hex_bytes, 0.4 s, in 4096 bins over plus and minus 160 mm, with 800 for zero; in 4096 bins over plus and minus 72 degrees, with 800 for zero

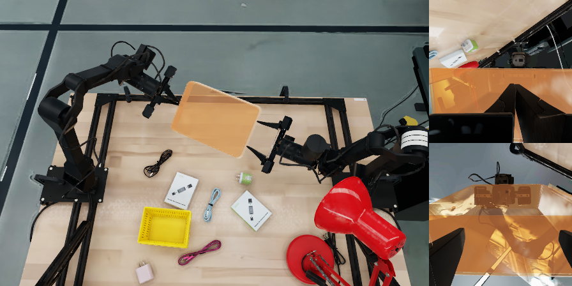R 135 858 432, -90 3 44, -37 48 -79, 79. L -112 853 550, 86 37 -36, 51 -46 73, 0. Camera 1031, 1 90 43, 100 -1 0

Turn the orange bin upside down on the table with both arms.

8A57CE83578785C95400B84B7608127BB881680FFF
